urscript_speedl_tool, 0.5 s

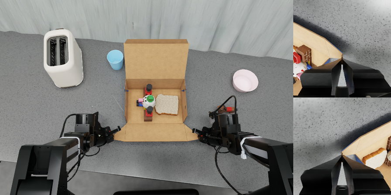R 227 898 216, -36 89 29, -87 -43 23, 3. L -134 895 216, 38 88 29, -86 45 -24, 3. Camera 956, 1 92 40, 100 -1 0

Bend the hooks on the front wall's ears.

speedl(in_tool([0.001, 0.010, 0.000, 0.42, -0.01, -0.38]), a=5) # right
rq_move(255) # right
speedl(in_tool([0.000, -0.009, 0.001, -0.44, 0.00, 0.38]), a=5) # left
rq_move(255) # left
